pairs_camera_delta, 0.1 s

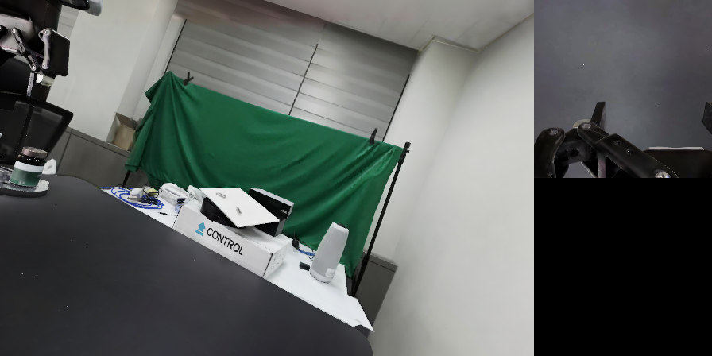R -396 -129 362, -25 97 8, -96 -25 12, 84. Camera 348, 37 -93 -3

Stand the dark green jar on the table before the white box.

position x=-13 y=+0 z=+18 rotation rx=+2.6 ry=-3.9 rz=+1.0
